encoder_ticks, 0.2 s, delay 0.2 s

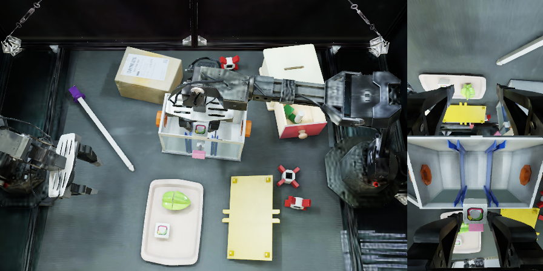R joints -10 19 -16 1 87 88, 65 -19 189, 0 -1 -100, -11 -99 1, 37. L joints -17 -41 59 9 46 160, -46 238 133, -3 -44 -90, 100 -4 -1, 61. Camera -308 -24 1066, 37 0 -93, 0 -100 0
1937,2261,1862,2057,3043,3046,37,1852,1584,2724,2147,2569,3864,61

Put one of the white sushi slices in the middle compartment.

1896,2268,1949,2058,2944,3010,25,1850,1602,2731,2143,2564,3880,63
